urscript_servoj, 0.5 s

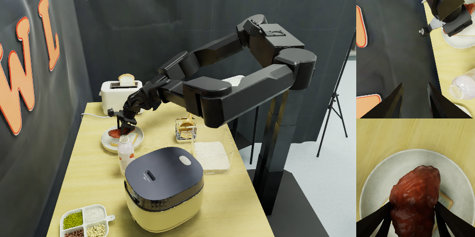R joints -61 9 81 -42 -72 -15 42, 647 -85 70, 46 14 -88, 30 -95 0, 60. L joints 89 -33 -106 99 15 -6 -39, 557 51 317, 79 -40 -47, -42 20 -88, 35. Camera 498 1072 922, -9 -82 -56, -99 11 0
servoj([-1.0637, 0.1582, 1.4077, -0.7257, -1.2623, -0.2614, 0.7365]) # right
rq_move(103) # right
servoj([1.5568, -0.5844, -1.8476, 1.7304, 0.2572, -0.1023, -0.6733]) # left
rq_move(167) # left

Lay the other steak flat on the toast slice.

servoj([-1.0405, 0.1131, 1.4144, -0.5984, -1.2625, -0.2009, 0.6975]) # right
rq_move(121) # right
rq_move(163) # left
